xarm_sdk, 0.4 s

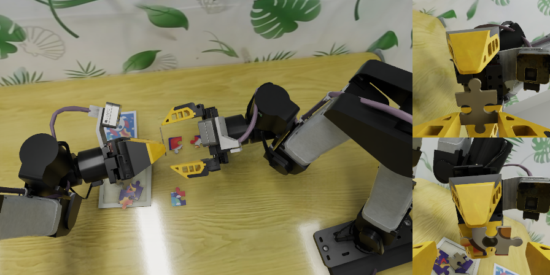R 236 12 162, 4 100 3, 91 -5 41, 72. L 236 39 164, -1 -100 -1, -48 0 88, 29. Camera -14 23 753, 38 -11 -92, -28 -96 0
right.set_servo_cartesian([236.4, 12.4, 162.4, 86.2, -65.4, -178.7])
right.set_gripper_position(650)
left.set_servo_cartesian([235.8, 38.9, 163.9, 90.5, -28.6, -0.6])
left.set_gripper_position(262)

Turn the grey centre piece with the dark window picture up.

right.set_servo_cartesian([242.5, 16.8, 167.1, 85.2, -64.9, -178.3])
right.set_gripper_position(657)
left.set_servo_cartesian([235.8, 38.9, 163.8, 90.5, -28.5, -0.6])
left.set_gripper_position(229)
